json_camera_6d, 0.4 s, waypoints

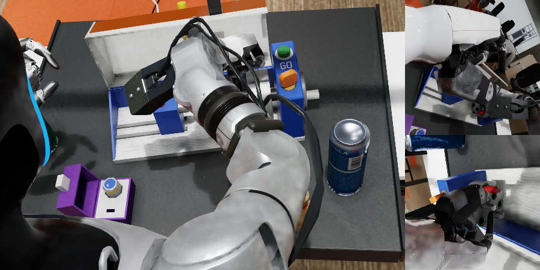R 60 -62 854, 41 59 70, -3 -76 65, 20, tips 11 86 182, 0 122 181, -11 83 117, -28 85 117, -46 87 119. L -186 -76 686, 100 -2 -8, 1 98 -18, 16, tips 6 -87 181, -4 -121 179, -16 -83 118, -33 -83 117, -51 -87 118. Camera 740, -16 -56 -81
{"right": {"position": [0.060, -0.062, 0.854], "rotation": [-0.912, 0.285, 0.295, -0.025, -0.756, 0.654], "gripper": 0.020, "thumb": [0.011, 0.086, 0.182], "index": [0.000, 0.122, 0.181], "middle": [-0.011, 0.083, 0.117], "ring": [-0.028, 0.085, 0.117], "little": [-0.046, 0.087, 0.119]}, "left": {"position": [-0.186, -0.076, 0.686], "rotation": [-0.084, -0.183, -0.980, 0.009, 0.983, -0.184], "gripper": 0.016, "thumb": [0.006, -0.087, 0.181], "index": [-0.004, -0.121, 0.179], "middle": [-0.016, -0.083, 0.118], "ring": [-0.033, -0.083, 0.117], "little": [-0.051, -0.087, 0.118]}}

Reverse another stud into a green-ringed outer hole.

{"right": {"position": [0.061, -0.062, 0.854], "rotation": [-0.912, 0.285, 0.296, -0.024, -0.757, 0.653], "gripper": 0.000, "thumb": [0.010, 0.090, 0.180], "index": [0.000, 0.117, 0.179], "middle": [-0.011, 0.083, 0.117], "ring": [-0.028, 0.085, 0.117], "little": [-0.046, 0.087, 0.119]}, "left": {"position": [-0.186, -0.076, 0.686], "rotation": [-0.084, -0.184, -0.979, 0.010, 0.983, -0.185], "gripper": 0.030, "thumb": [0.006, -0.085, 0.182], "index": [-0.004, -0.122, 0.179], "middle": [-0.016, -0.083, 0.118], "ring": [-0.033, -0.083, 0.117], "little": [-0.051, -0.087, 0.118]}}
